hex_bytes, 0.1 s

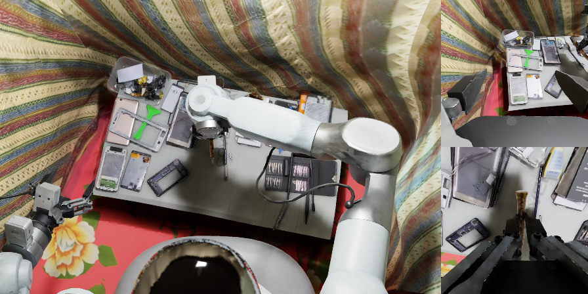R -38 1286 327, 0 100 1, 100 0 6, 10. L -355 1122 195, 23 59 78, 96 -1 -28, 92. Camera 1369, -1 97 23, 100 1 0

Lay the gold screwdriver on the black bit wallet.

80485881B7EC8247C2FFF800800800800800800000
